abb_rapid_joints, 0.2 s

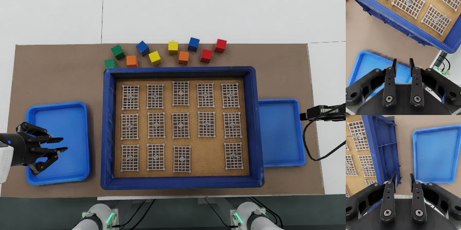R joints 9 -9 -14 -96 8 85 1, 489 -399 374, -2 20 -98, -7 -98 -20, 30. L joints -19 -26 10 -114 -10 92 53, 418 331 374, 2 -24 -97, -87 -49 10, 30. Camera 442 4 868, 12 0 -99, -1 -100 0
T_ROB_R: MoveAbsJ [9.0,-9.5,-14.3,-96.3,8.1,84.5,1.2], vmax, fine, tool0;
T_ROB_R: g_MoveTo 29.6;
T_ROB_L: MoveAbsJ [-18.9,-25.7,9.6,-113.7,-10.0,91.6,53.4], vmax, fine, tool0;
T_ROB_L: g_MoveTo 29.6;

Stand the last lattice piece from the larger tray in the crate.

T_ROB_R: g_MoveTo 30.4;
T_ROB_L: MoveAbsJ [-18.5,-25.4,9.4,-112.8,-7.8,90.2,53.4], vmax, fine, tool0;
T_ROB_L: g_MoveTo 29.9;
